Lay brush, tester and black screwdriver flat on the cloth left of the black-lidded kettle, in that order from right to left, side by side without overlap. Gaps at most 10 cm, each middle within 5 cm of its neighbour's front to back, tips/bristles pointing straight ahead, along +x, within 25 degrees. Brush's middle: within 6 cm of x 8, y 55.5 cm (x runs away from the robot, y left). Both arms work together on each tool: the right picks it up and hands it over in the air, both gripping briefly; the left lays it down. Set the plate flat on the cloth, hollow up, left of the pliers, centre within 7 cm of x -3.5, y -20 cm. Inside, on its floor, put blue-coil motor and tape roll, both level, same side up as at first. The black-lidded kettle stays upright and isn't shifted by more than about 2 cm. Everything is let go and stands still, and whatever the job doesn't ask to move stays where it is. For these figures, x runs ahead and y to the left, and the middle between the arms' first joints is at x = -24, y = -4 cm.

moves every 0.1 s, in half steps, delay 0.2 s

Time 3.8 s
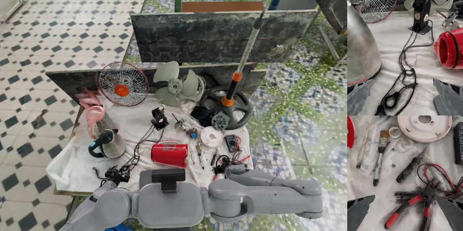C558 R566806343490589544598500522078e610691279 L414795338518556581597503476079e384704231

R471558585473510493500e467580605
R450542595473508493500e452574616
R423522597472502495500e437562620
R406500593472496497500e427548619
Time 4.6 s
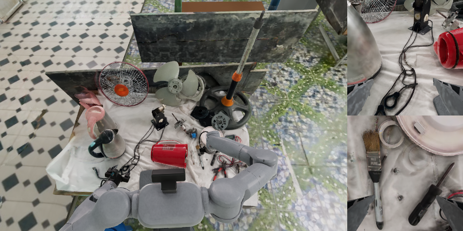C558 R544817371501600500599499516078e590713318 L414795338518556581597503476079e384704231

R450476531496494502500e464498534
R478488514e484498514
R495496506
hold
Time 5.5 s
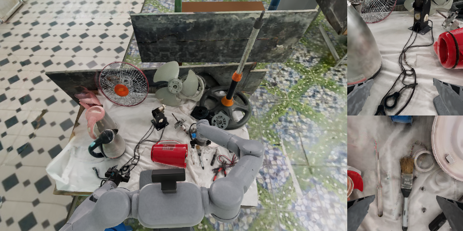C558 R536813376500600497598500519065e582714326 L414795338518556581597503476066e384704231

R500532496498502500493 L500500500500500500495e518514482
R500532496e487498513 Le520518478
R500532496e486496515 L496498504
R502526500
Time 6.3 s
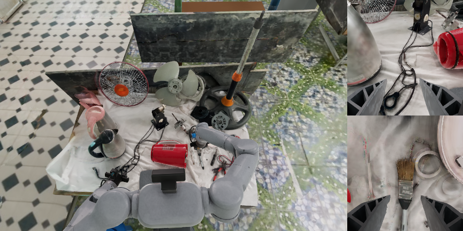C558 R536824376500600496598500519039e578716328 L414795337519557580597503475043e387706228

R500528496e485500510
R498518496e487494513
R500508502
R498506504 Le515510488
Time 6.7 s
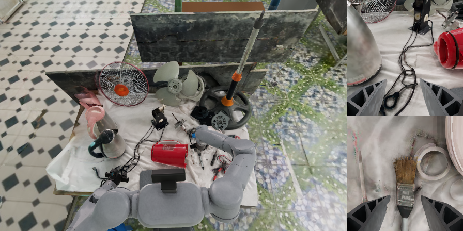C558 R537830375500600496598500518039e576717329 L414795338518556581597502476043e389708226

R500506500 Le518512486
R500506498
R500506498
R500504498
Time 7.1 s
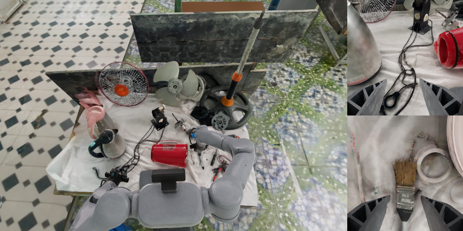C558 R536830375500600497598500518039e575717329 L414795338518556581597503476043e391709225

R500502498500500500461
R500502498500500500461
R500502498500500500476
R500502500500500500477
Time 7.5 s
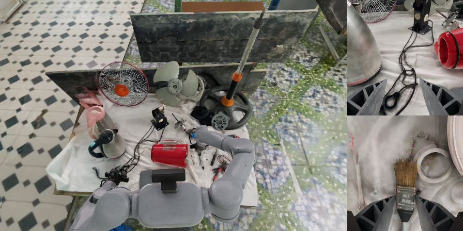C558 R536830375500600497598500518023e575717329 L414795338518556581597503476043e391710225

R500502500500500500477
R500502498500500500477
R500494498
R500488498
R500486502e501480508
R500484504e501478510 Le513510489
R499482506 Le515510488
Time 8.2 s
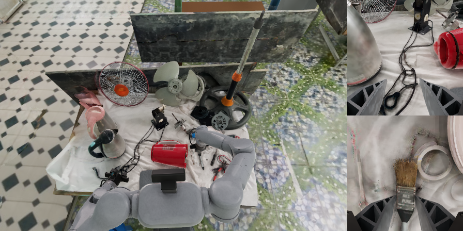C558 R537829375500600496598501517023e576716330 L414795338519556580597503476043e392710224

R497484506
R502486502
R502488502
R502490502
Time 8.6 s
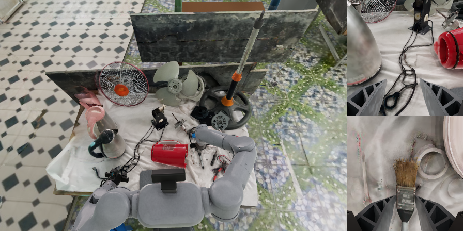C558 R536826375500600496598500518023e576713330 L414795338518556581597503476043e393711224

R500490502
R500490502e499484508 Le513508491
R500490502e499482508 Le515510490
R500490504
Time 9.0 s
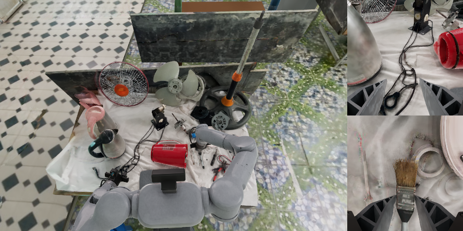C558 R537825375500600496598501517023e577712331 L414795337519556580597503476043e393711223

R496490504
R500492502
R500492502
R500494502
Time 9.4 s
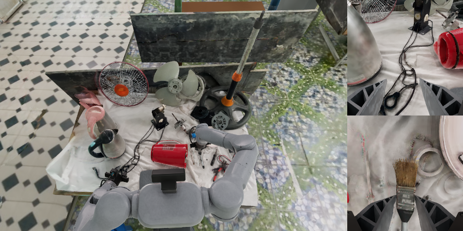C558 R536824375500600496598500518023e577710331 L414795338518556581597503476043e395712222

R500492502
R500492502 Le511508493
R500492502e497484506 Le513508491
R500492502e497484508
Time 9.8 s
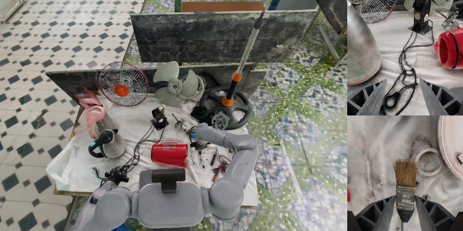C558 R536823375500600497598500518023e577709332 L414795337519556580597503476043e395713222

R500490504
R498490504
R498494502
R502498500
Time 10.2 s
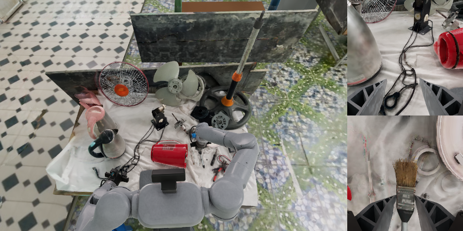C558 R536822375500600496598501518023e577708332 L414795338518556581597503476043e396713221

R500498500
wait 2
L495488512500504504500e493498505
L484458541501512512500e473492523
L475414582506524523500e447484547
L480372611509534533500e431476567
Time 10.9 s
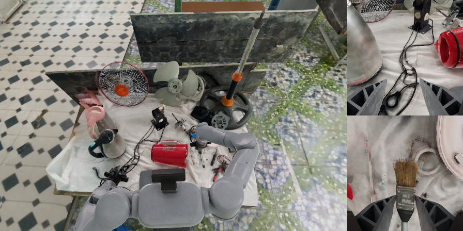C558 R536821375500600496598500518023e577708332 L412792340519558579596506473043e393712225

L500344619510536539500e427468583
L524332611510536539500e430462587
L545340589510536535500e443460586
L548368563511528529500e458466572
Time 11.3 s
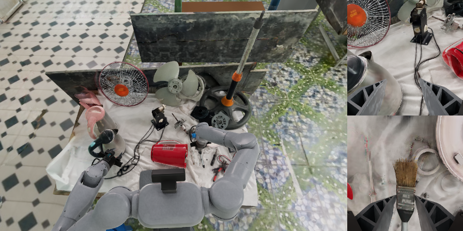C558 R536821375500600496598500518023e577707332 L410765361522561577583530453043e382707237

L537416534506518519500e475478546
L523464514503510506500e490490521
L508490505
L504500500
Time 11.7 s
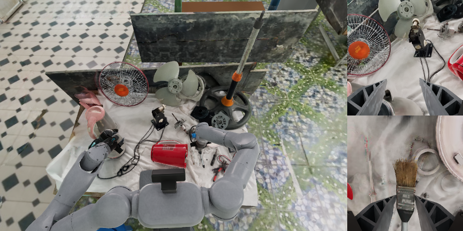C558 R536821375500600497598500518023e577707332 L417747370524560576571543444043e376703247

hold
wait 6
R507486513504508502490e508490497
R521446546511528509490e532468487
R542400581520548518490e555442474
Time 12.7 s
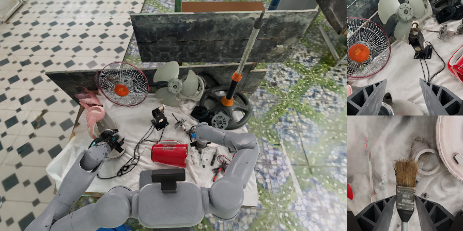C558 R536820376499600497599501516023e579705331 L417747370524560576571543444043e375702248

R554368600526560525490e566430461
R553370586524556525490e561438454
R540406557516538518490e542458464
R520458524507516507490e518482482
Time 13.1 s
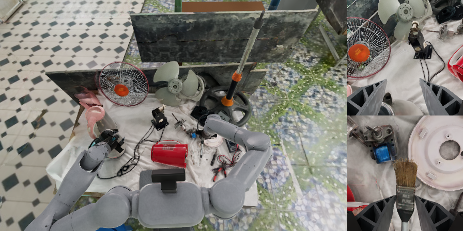C558 R545796393485597516595519477023e588696326 L417747370524560576571543444043e375702248

R508490505
hold
hold
hold
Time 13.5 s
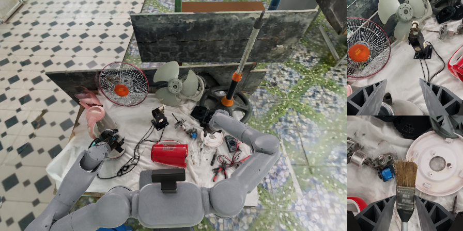C558 R546793395484597519594521473023e591693324 L417747370524560576571543444043e375702248

R491498509502500500490e495502506
R466486533508500497490e482502518
R429470565517500494490e460504538
R384452586525502495490e438506554
R345434592528506497490e417506564
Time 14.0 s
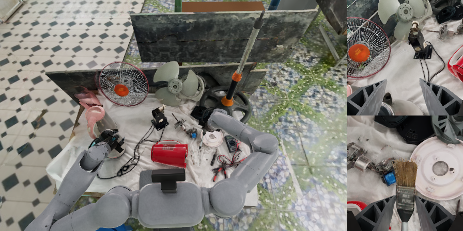C558 R541790402487596525594520473023e586693327 L417747370524560576571543444043e375702248

R311422581528508501490e399508566
R281410559528510505490e381510564
R260408525521512512490e367510556
R250408486514516518490e359510543
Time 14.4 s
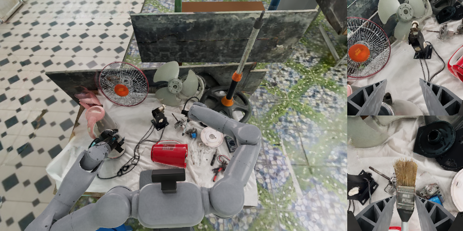C558 R508774420491589546592525469023e569694338 L417747370524560576571543444043e375702248

R256414448506518523490e356510529
R268426413495516524490e360510515
R294438392488514523490e369508502
R320448380484512522490e384506492
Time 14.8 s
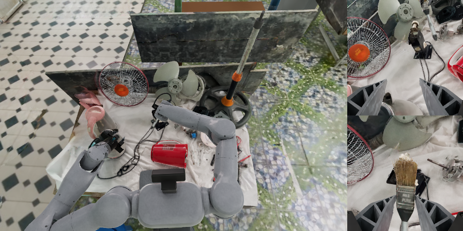C558 R459754410487585551580540455023e540696345 L417747370524560576571543444043e375702248

R356460382482510520490e405504486
R394472402484506514490e429504486
R438486439489502507490e455504489
R472496475e481502494
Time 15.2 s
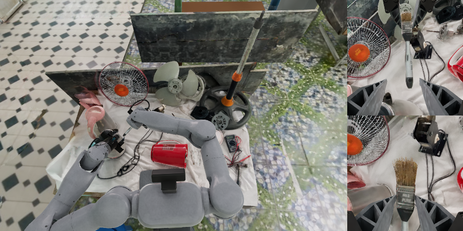C558 R435747391480588543571543445023e525697344 L417747370524560576571543444043e375702248

R492502495
R498502500
hold
hold
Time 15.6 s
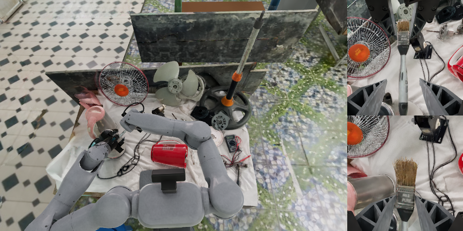C558 R431746388479589541571543444023e521697343 L417747370524560576571543444043e375702248

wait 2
L500504502
L501506506
L501508508
L501506508
L499506506
L499504506
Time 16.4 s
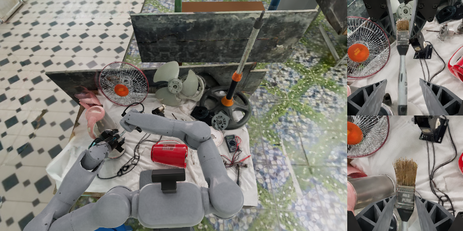C558 R431746388479589541571543444023e521697343 L417748371524560576571543444043e375702249

L501504506
L501504508
L501506508
L501506508
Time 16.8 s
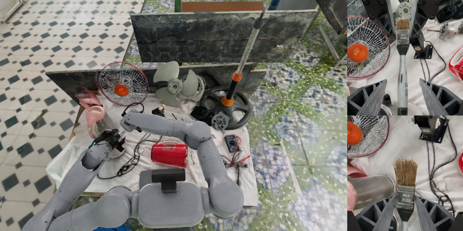C558 R431746388479589541571543444023e521697343 L418749372524560576571543444043e374701251

L501504506
L501504506
L501504508
L501504508
